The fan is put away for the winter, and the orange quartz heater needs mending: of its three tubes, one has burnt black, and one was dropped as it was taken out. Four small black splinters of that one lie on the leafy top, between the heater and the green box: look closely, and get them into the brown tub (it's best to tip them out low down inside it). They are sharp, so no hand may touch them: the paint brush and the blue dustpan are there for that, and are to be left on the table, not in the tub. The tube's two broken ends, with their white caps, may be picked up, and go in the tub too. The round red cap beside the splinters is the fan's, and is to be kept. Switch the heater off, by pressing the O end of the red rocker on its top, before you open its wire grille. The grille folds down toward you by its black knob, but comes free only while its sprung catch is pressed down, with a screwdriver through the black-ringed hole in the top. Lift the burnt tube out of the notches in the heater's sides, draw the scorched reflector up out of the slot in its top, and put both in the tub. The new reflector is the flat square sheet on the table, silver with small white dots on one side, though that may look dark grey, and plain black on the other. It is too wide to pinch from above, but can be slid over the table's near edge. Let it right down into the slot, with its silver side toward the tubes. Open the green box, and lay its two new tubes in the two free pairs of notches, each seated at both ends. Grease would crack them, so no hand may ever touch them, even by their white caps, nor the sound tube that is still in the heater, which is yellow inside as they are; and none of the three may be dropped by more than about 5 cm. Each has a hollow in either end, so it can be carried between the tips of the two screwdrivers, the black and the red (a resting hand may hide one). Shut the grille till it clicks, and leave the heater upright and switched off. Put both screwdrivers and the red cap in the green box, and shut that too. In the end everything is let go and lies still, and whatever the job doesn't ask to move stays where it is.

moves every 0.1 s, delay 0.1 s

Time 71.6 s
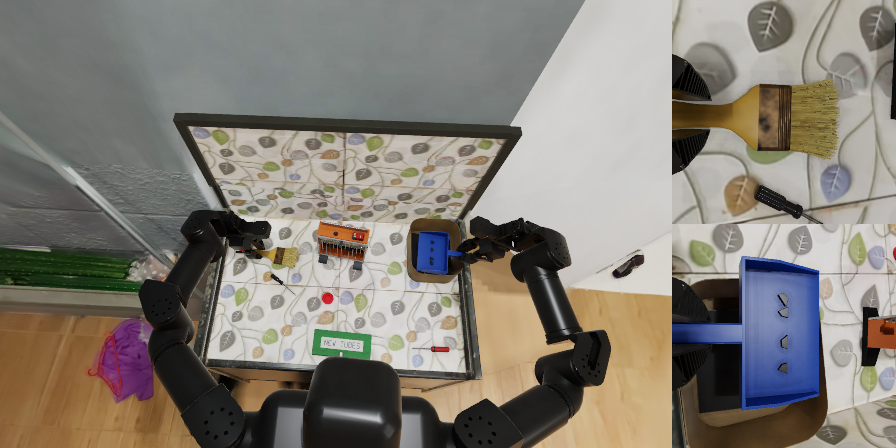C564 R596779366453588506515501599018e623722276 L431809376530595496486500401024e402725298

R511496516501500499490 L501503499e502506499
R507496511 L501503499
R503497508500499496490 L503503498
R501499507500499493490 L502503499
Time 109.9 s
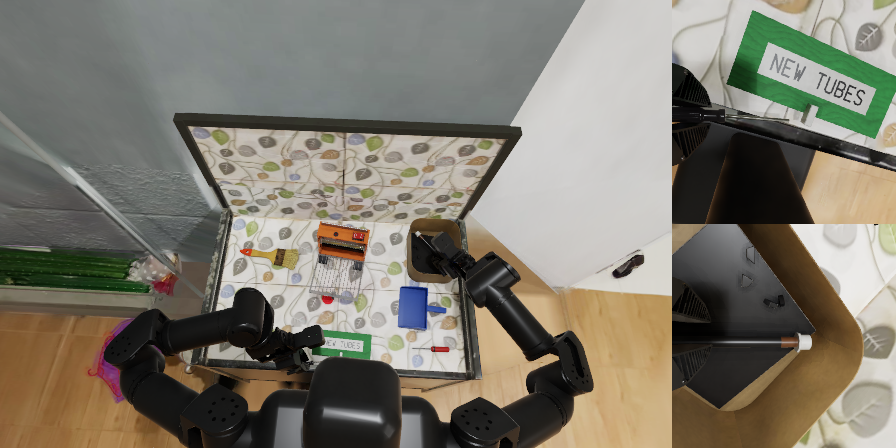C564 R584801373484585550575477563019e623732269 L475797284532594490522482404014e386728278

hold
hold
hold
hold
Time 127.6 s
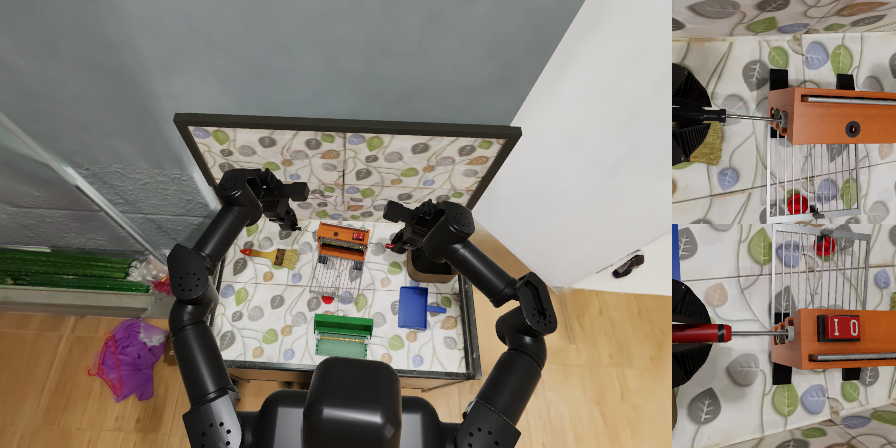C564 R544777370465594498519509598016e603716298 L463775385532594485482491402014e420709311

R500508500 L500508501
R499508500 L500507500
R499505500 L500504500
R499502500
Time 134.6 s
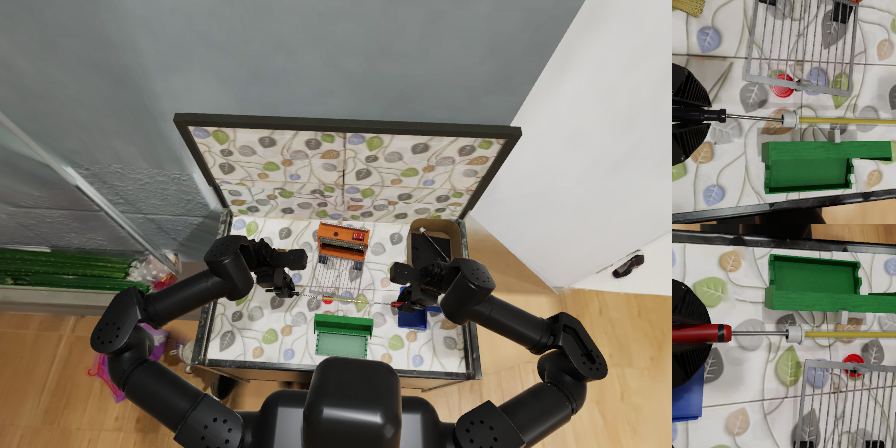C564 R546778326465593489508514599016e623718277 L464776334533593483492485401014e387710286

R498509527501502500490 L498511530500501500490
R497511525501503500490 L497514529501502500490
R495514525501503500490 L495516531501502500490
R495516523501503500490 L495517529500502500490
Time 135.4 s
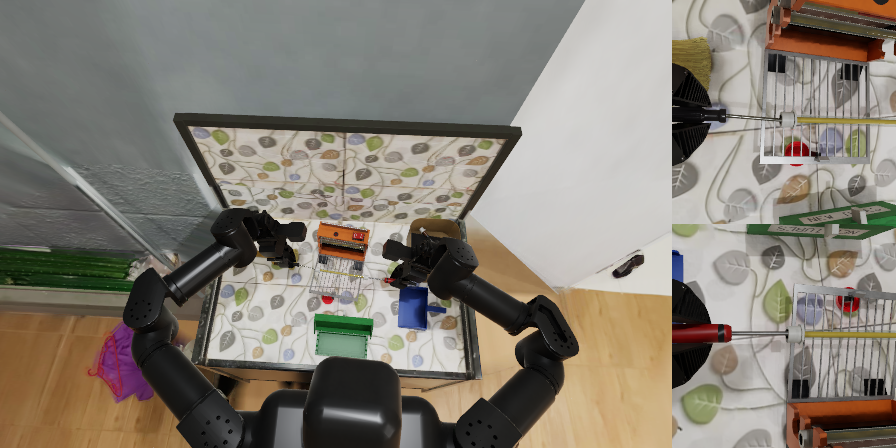C564 R543788347465594495515510598016e614723286 L462785360532593485485489402014e398714297

R497515518501503500490 L496516523e517513512
R497512515 L496514519500501501490
R497510513 L499511516
R498507508500501499490 L500507511501501500490
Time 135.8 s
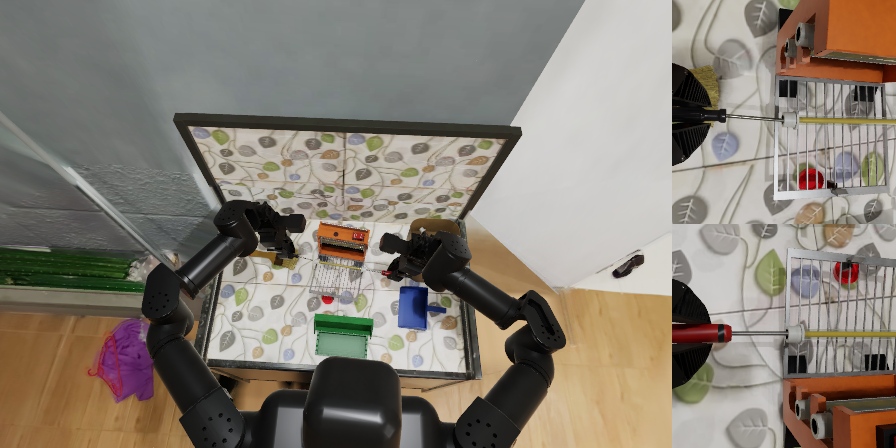C564 R542793354465593498518509598016e610726289 L460791369532594485483490402014e404718301

R500504508 L501505509
R501503510 L501504509
R502503509 L502504508
R501502507 L502503507
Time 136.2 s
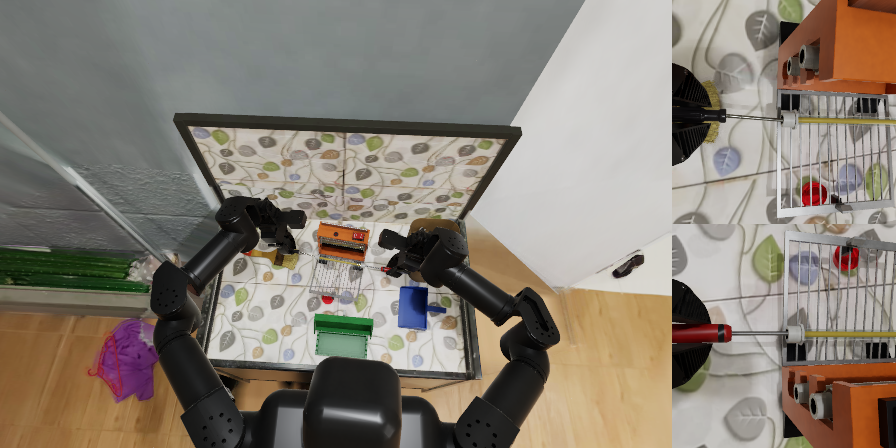C564 R542794358465594498518509598016e608726291 L460792373532594486482491402014e408719303

R501502507 L502503507
R500502507 L502503507
R501503507 L502503507
R500502505 L501502504
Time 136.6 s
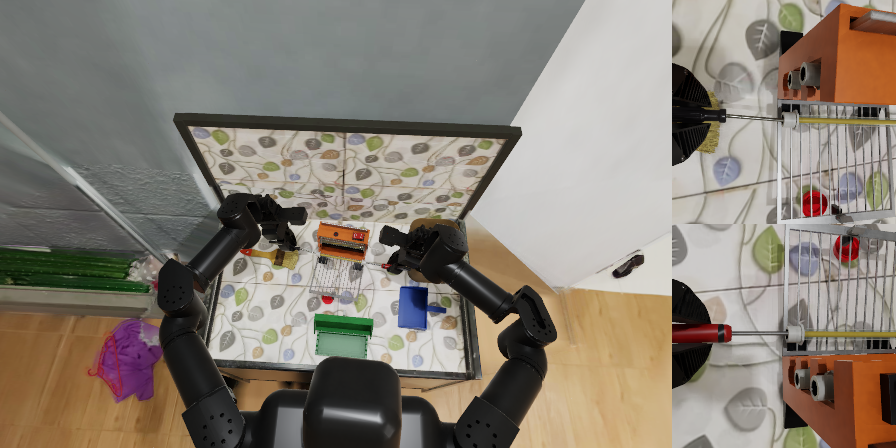C564 R542795360465594498518509598016e606726292 L461793376532594485482491402014e411719305

R500501502 L501502501
hold
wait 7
R501501505 L501500505
R502501510 L501500510
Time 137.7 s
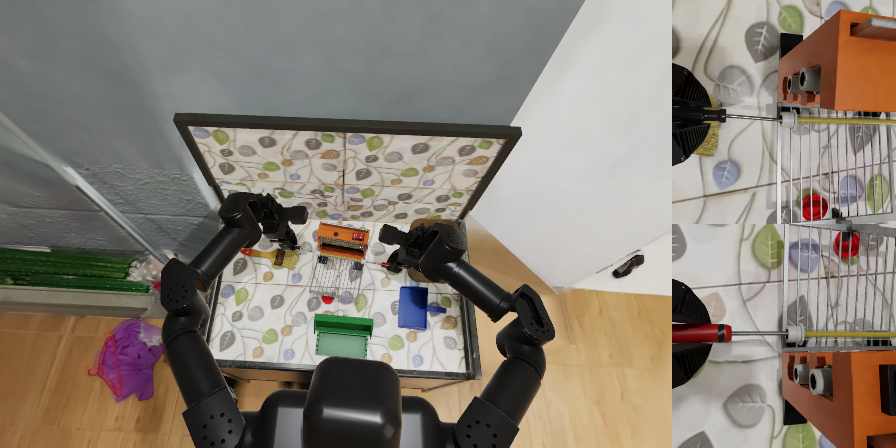C564 R542795361465594498518509598016e605726293 L461793377532594485482491402014e413719306

R503501514 L502500513
R502500515 L501499515
R502500509 L501498510
R501500507 L500498509
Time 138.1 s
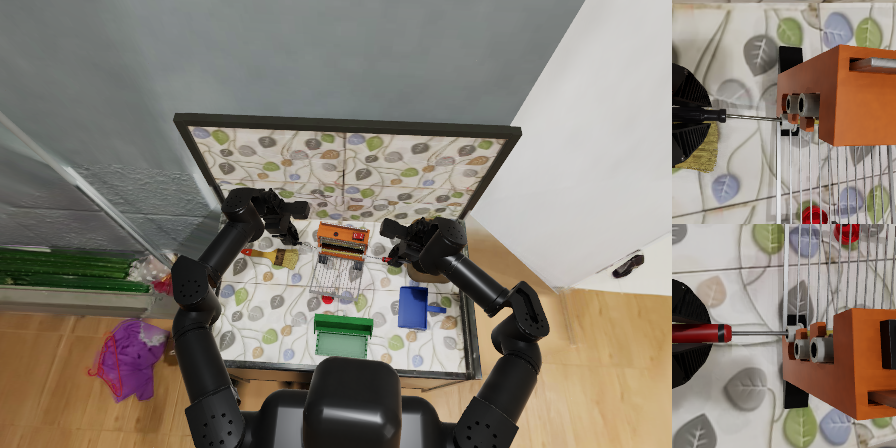C564 R543795366465594498518509598016e603725295 L462794381532594485482490402014e419720309

R501500508 L501498509
R501501508 L501498509
R501501506 L500499507
R500503503 L500501505
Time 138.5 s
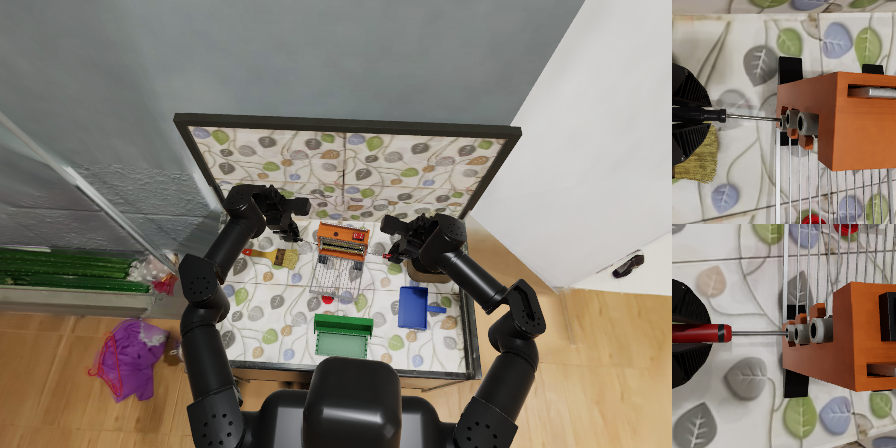C564 R544795369465594498518509598016e601725297 L462794384532594485482490402014e424720311

R500504502 L500503502
R500507500 L500505500
R500509500 L499507500
R500508499 L500507500
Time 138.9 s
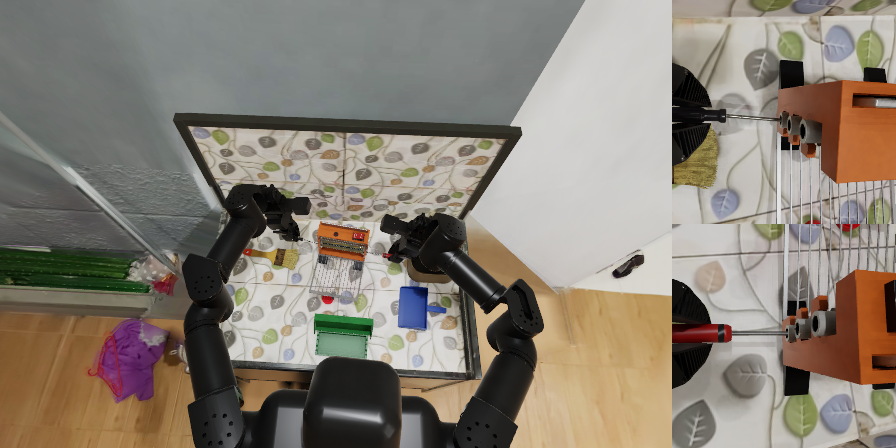C564 R544797370465594498518509598016e600726297 L463795385532594485482491402014e426721311

R500504500 L500504500
hold
hold
hold
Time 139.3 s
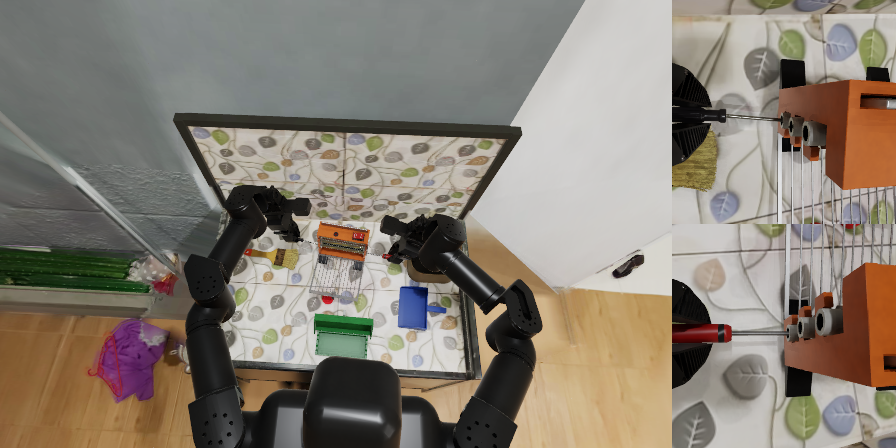C564 R544798370465594498518509598016e600726297 L463796385532594485482491402014e427721311

R506498499500499495490 L494500501
R511494499499499490490 L488500502
R510491499499499490490 L486501502
R508492499499499493490 L489500501
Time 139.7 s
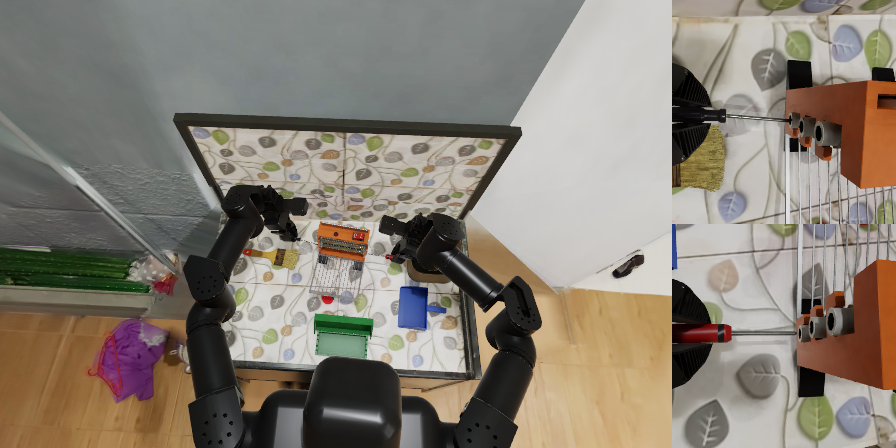C564 R547797370474596496519509598016e599724298 L460797386532594486482491402014e427721311

R506497497499499496490 L493500498
R504500494 L494501495
R501501491 L494501492
R500501490 L496502490
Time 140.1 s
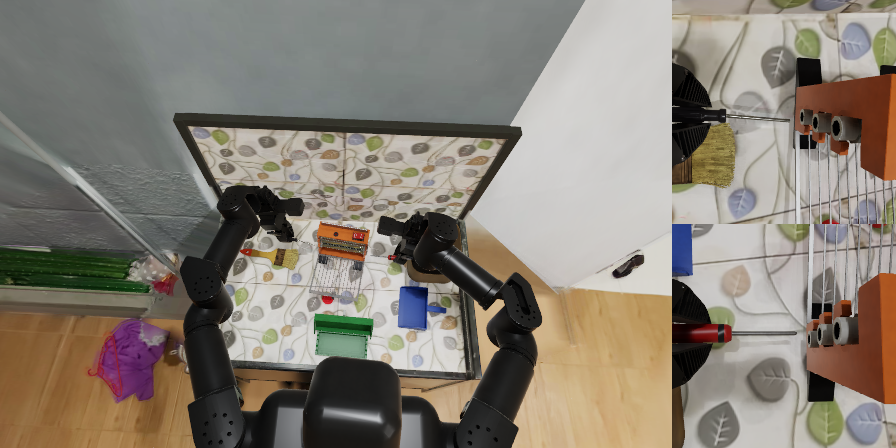C564 R549796368479598495518509598016e600722299 L457797385532594486482491402014e424721310

R497502482 L497503482
R496503475 L496504474
R493507459501500503490 L493506457
R491511447501500506490 L493508445
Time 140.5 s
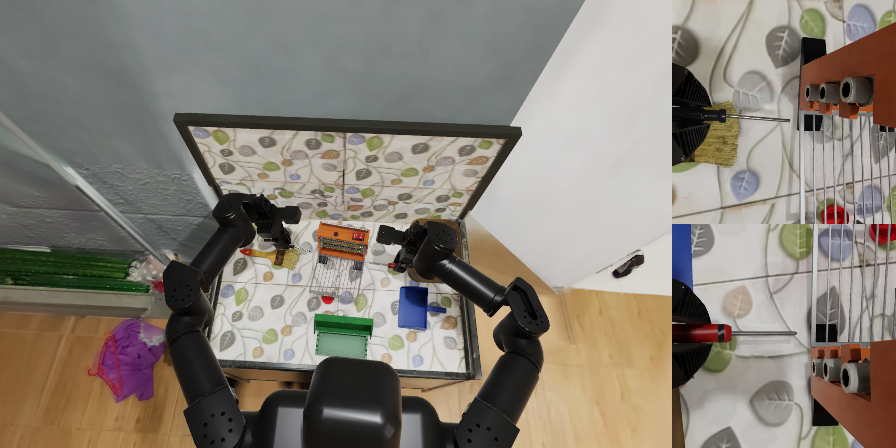C564 R547797360479598496518508598016e604724294 L455798377532594486483491402014e411721304

R491513444500500508490 L493508443
R491513448501500510490 L495507447
R493510461501500507490 L497505459
R495506472500500504490 L498505469
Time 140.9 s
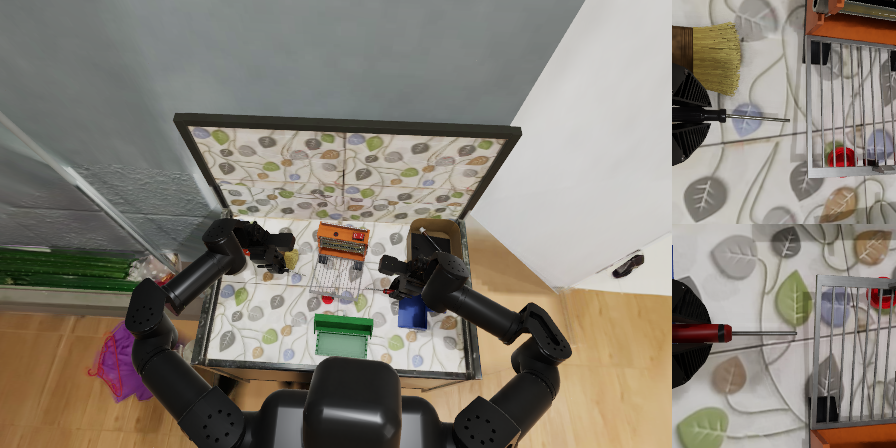C564 R544803339468595498518508598016e615730282 L452800357532594486483491402014e395720292

R489502484 L505503480
R486501491 L510502485
R482499497 L515501490e501507499
R484498501 L514500494e503507501
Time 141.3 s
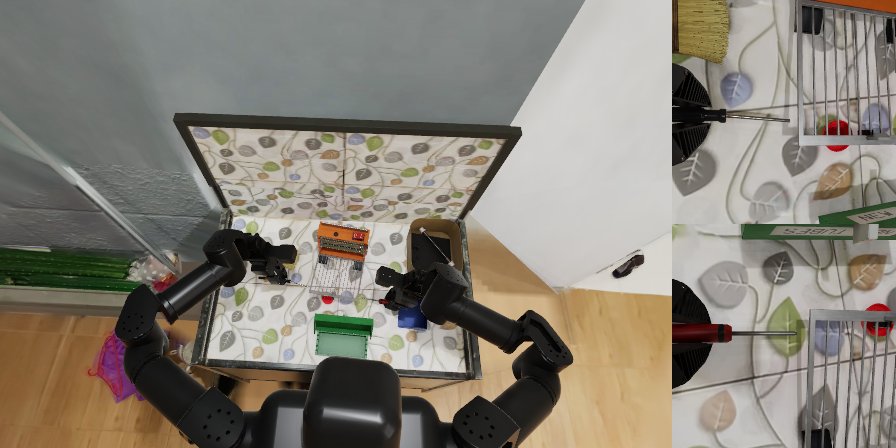C564 R539804333466594498518509598016e615733280 L454801349531594486482491402014e391720288

R488496503 L513497497
R491493504 L511494499
R495489504 L506489501
R499486504 L503485504
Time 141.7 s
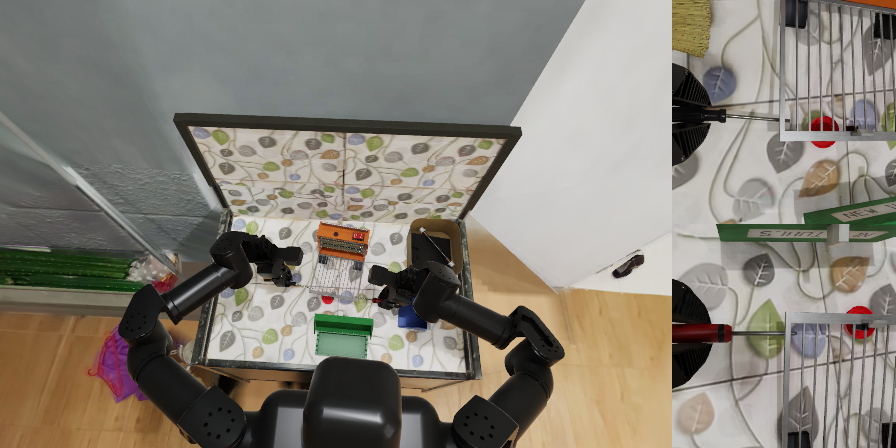C564 R535803334466594498518509598016e612734283 L458801348531594485482490402014e392722289

R501476509 L501476509
R501468512 L502468513
R503462522 L504461522
R503461527 L505460528
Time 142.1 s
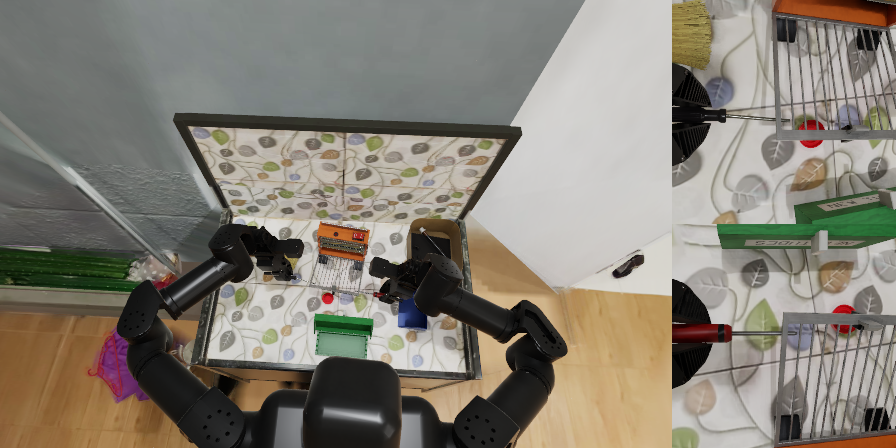C564 R535793337466594497518510598016e612729286 L459791351531594484482490402014e393719291

R505464535 L505463535
R506468539 L505467539
R507476539 L505474539
R507481537 L505479537
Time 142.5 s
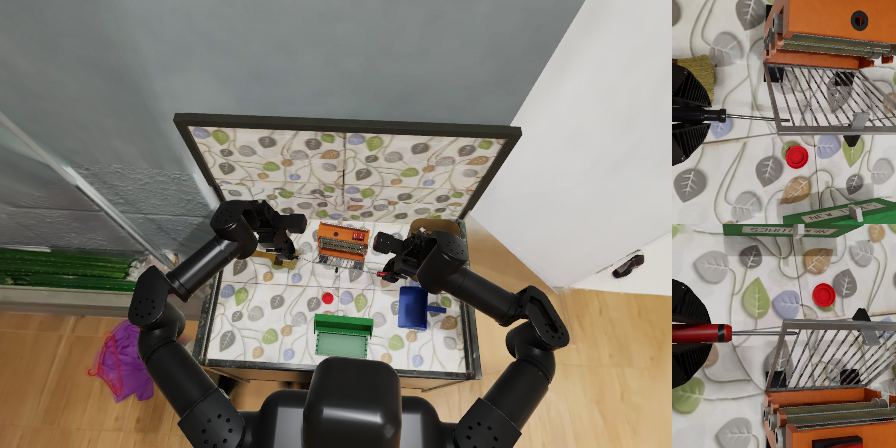C564 R537779350465594497517509598016e609721292 L462778364531594485482490402014e401715299

R506486530 L503484531
R505489525 L502487526
R504493516 L501492517
R503496510 L501494511
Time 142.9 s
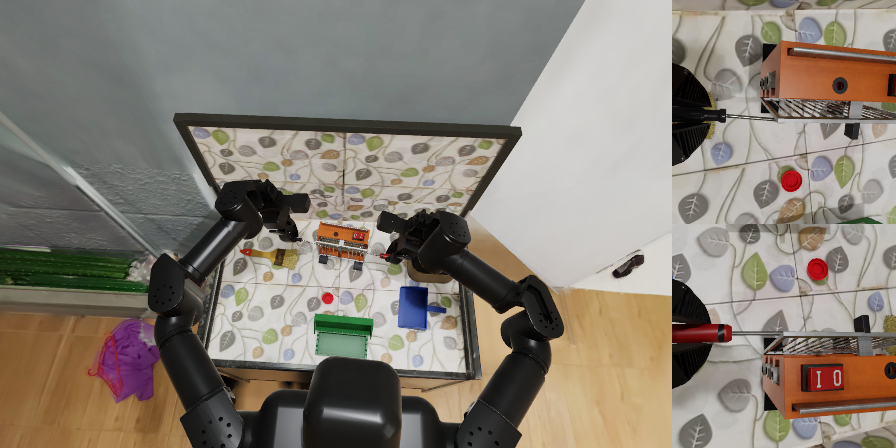C564 R539774362466594498518509598016e605716296 L464773376532594485482490402014e410712306

R501498507 L500496508
R501498507 L500496508
R501498505 L500496506
R501499502 L500497503
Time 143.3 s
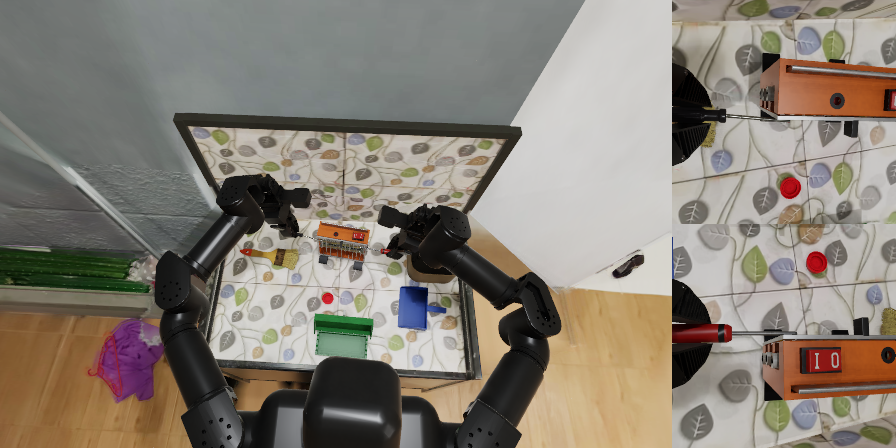C564 R540773364466594498518509598016e604715297 L464772378532594485482490402013e413712307

L500498502
L500498501
L500498501
L499498502
L499498502
L499498501
L499498501
L499498501
L499498501
L499498501
L499498501
R501500489 L494497490
R502500478 L489498478
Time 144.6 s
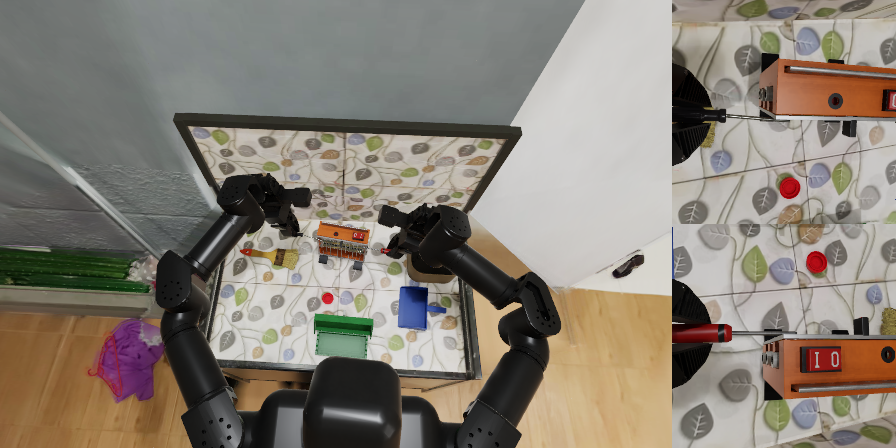C564 R540773364466594498518508598016e605715297 L464771378532594485482490402013e412712307

R504502460500500501490 L496500460500500498490
R507505448 L506504447500501496490
R511507441 L513507439501502496490
R512507439 L516507437501501496490
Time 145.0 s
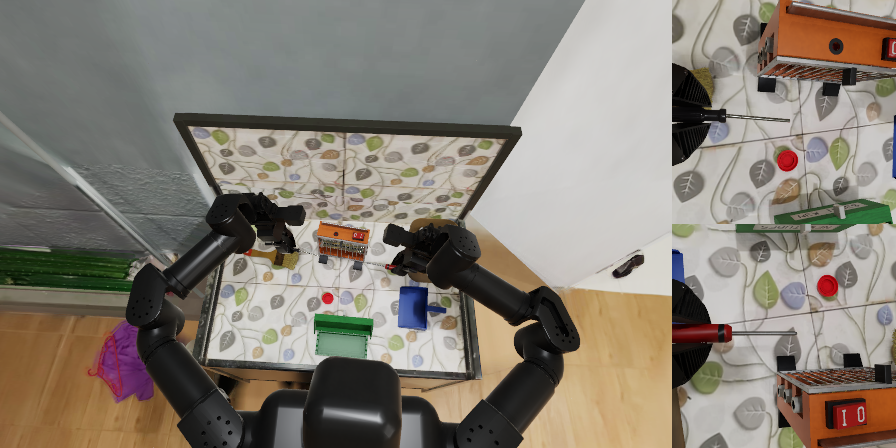C564 R543774349466594500520507598016e614717288 L463772362535593487483493402013e398712297

R513508439 L519507434500501495490
R512508439 L519507435500501495490
R513508439 L518508435501501495490
R514507439 L517507435501502495490
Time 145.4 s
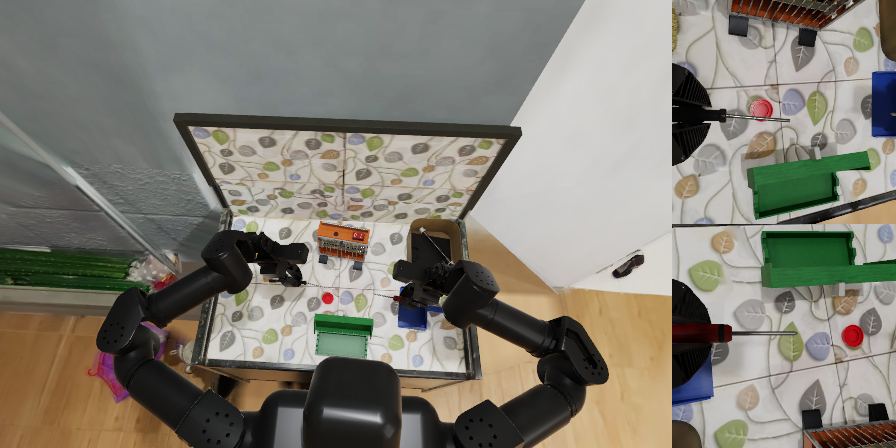C564 R548777325465594500519508598016e625719273 L470774337541590489483496402013e387714284

R512512443500496502490 L517508434501501495490
R509517447501493503490 L518509435501501495490
R505524456502487505490 L524521444500501497490e496513486
R500527463504482507490 L531532454499501498490e505523502
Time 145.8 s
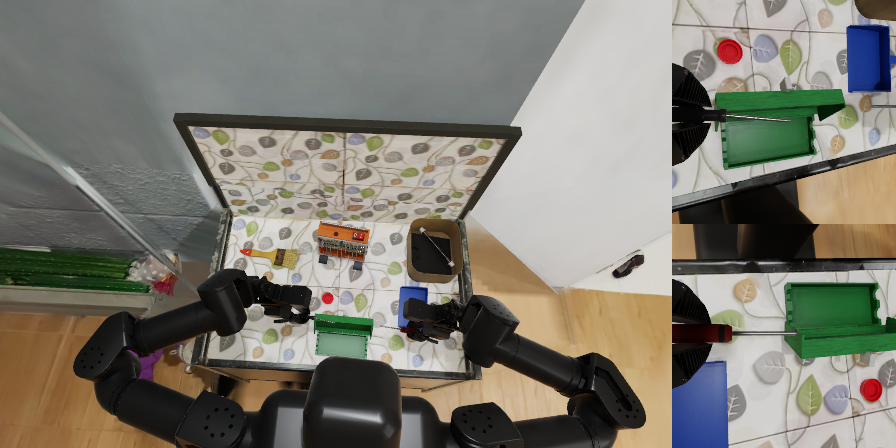C564 R552782305462592500511504599016e634714253 L477778313548588492483500401013e380715273

R500526469502485506490 L537543465498502498490
R501520475500489504490 L536549475
R501511487499495502490 L525548483
R500505492 L513543489
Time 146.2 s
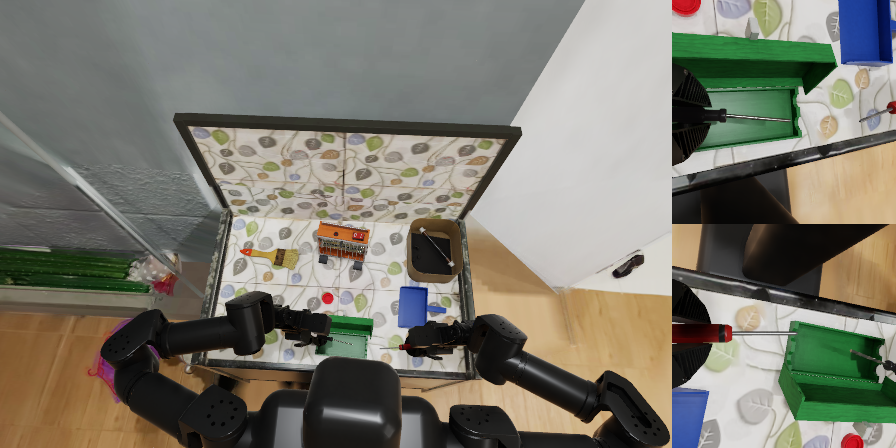C564 R552790296456590498492499600016e637706243 L490795302549587492482501402013e385726277

R499501496 L504534494
R499501496 L502527494
R499501496 L500515496499500500514
R499501496 L500506496499500500506
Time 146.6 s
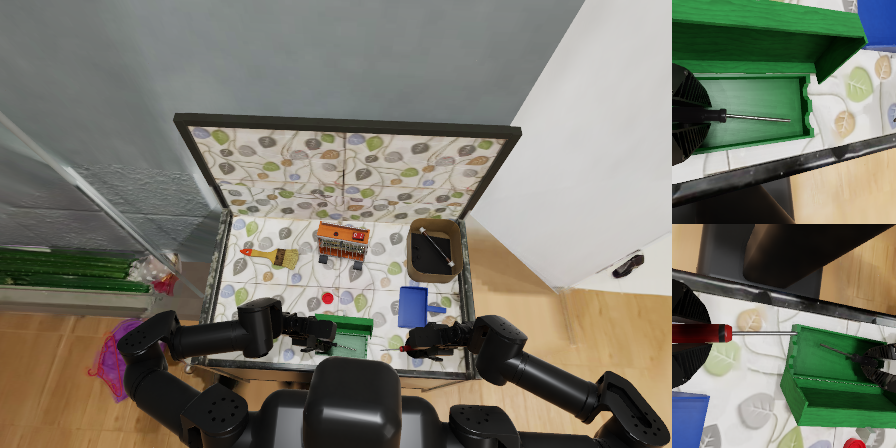C564 R552791296455589497492499600016e637706242 L492807300549587491482500402014e388732278

R499500496 L500501498
R499500496 L500501498
R499500497 L500501498
R499500497 L500501498
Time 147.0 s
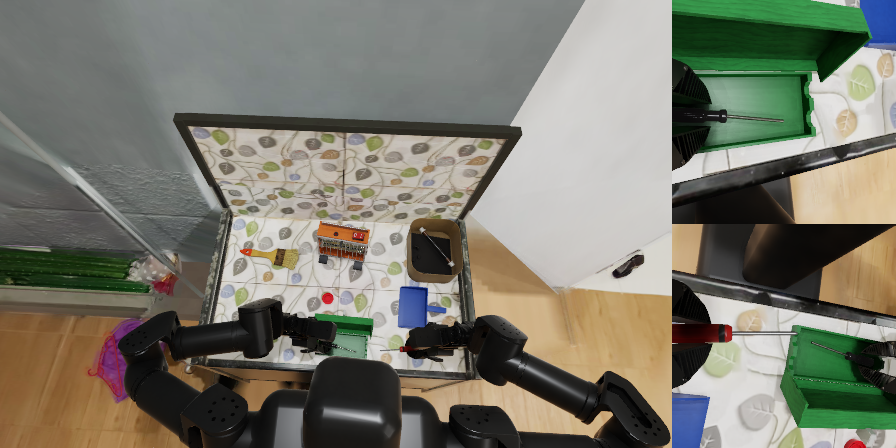C564 R552791295455589497492500600016e637706242 L492807300549587491482500402019e388732278

R499500497 L500501498
R499501498 L500501498
R499501498 L500501498
R499500498
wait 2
L500488499
L500476500
L492457505
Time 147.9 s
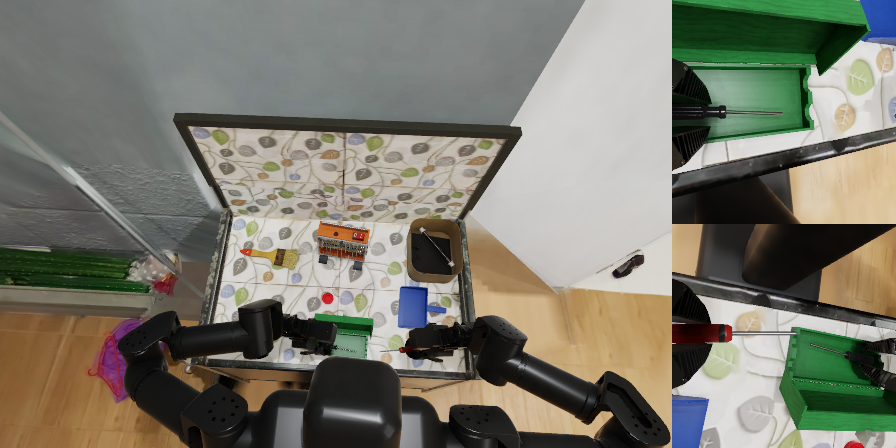C564 R552791295455589496492500600016e637706242 L492805298549587489481498402019e387731278

L484446506
R489502500 L473445513
R479504501 L466448516
R462504502 L476467521505508503500
